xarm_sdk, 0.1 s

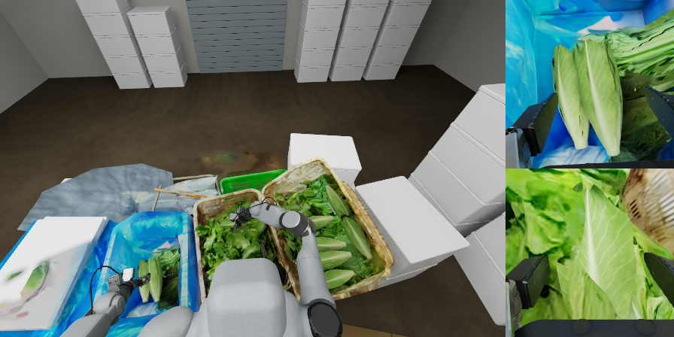R 626 122 337, 21 58 -79, 97 -1 25, 86. L 276 547 476, 57 10 -82, 18 -98 0, 79. Camera -78 -18 1616, 68 -1 -73, -4 -100 -2
right.set_servo_cartesian([626.2, 122.4, 337.1, 162.7, -34.1, 99.2])
right.set_gripper_position(726)
left.set_servo_cartesian([276.1, 547.5, 476.5, 179.7, -35.3, 10.4])
left.set_gripper_position(669)

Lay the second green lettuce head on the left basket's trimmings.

right.set_servo_cartesian([626.4, 122.8, 339.1, 162.7, -34.1, 99.2])
right.set_gripper_position(733)
left.set_servo_cartesian([276.3, 547.4, 476.4, 179.6, -35.3, 10.4])
left.set_gripper_position(670)
